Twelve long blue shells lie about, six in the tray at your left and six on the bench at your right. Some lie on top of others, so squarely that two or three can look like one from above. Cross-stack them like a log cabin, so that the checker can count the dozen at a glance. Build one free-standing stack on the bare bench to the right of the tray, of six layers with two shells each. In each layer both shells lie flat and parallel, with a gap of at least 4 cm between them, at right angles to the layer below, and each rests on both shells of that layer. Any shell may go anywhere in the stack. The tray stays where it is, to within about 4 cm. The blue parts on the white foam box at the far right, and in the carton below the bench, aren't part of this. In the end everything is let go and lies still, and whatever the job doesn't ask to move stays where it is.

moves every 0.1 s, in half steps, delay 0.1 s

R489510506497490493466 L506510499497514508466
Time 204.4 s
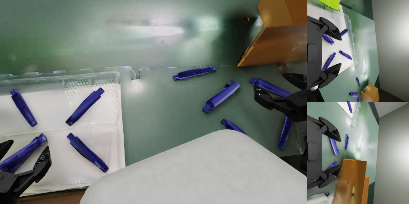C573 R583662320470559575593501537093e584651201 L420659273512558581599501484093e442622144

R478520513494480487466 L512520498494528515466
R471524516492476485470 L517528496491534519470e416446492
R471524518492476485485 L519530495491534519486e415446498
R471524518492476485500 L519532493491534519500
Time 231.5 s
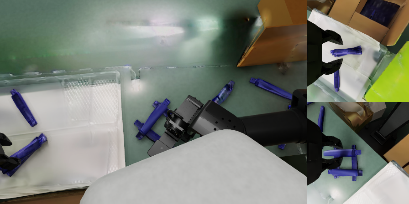C573 R520704283500600499421501561034e601625272 L389696267501600501442500582058e379588200

hold
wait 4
R500514500 L502520500
R500528500 L502542500
R501536496 L501546496498498500500
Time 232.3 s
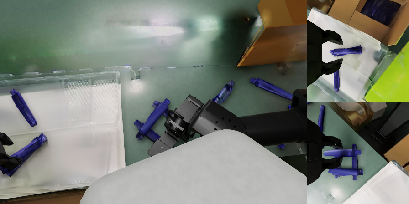C573 R520705284500600500421500562034e601625272 L389698267501600502442499582058e379587201

R501534494 L499542496
R499524494 L498528498
R499516494 L499518496
R499510494498498500520 L500508498500500500460
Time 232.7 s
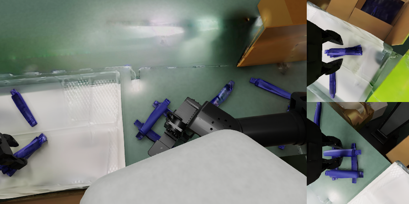C573 R520709284500600500421500562034e600626271 L389705267501600501441500581058e379587207

R501506496498498500520 L500504500500500500460
R501504496500498500518 L500500500500500500460
R500504498500500500509 L498500500500500500469
L500500500500500500470
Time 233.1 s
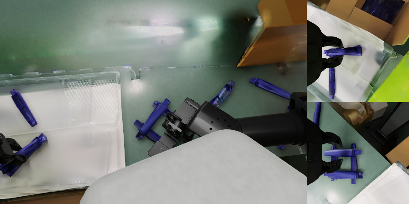C573 R520710284500600500421501561052e600626271 L389706267501600501441500581031e379587207

L500500498500500500470
L498500498500500500470
hold
R500484500 L502482500
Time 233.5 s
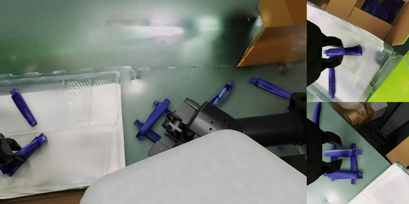C573 R520710284500600499421501561053e600626271 L389706267501600501441500581031e379587207

R500464500 L502464500
R506460511 L527460510502486500490
R515470522 L553466514502472500490
R525480526502502500505 L570476520502472500490
